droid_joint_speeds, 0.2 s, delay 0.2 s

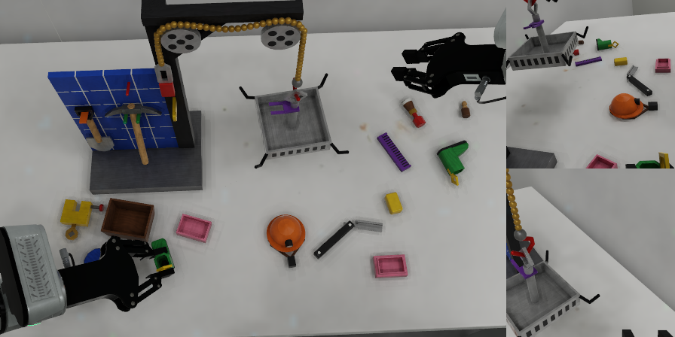R joints 40 89 76 43 -75 55 -79, 505 -172 169, 45 62 -64, 81 -58 0, 24. L joints -49 -107 94 -49 54 94 -3, 286 163 70, 32 -79 -53, -95 -29 -14, 22. Camera 102 53 794, 39 -2 -92, -6 -100 0

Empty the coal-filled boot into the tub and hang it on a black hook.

[0.00, 0.00, 0.00, 0.00, 0.00, 0.00, 0.00, 0.60, 0.01, -0.15, -0.27, -0.43, -0.58, 0.18, 1.02, 0.84]
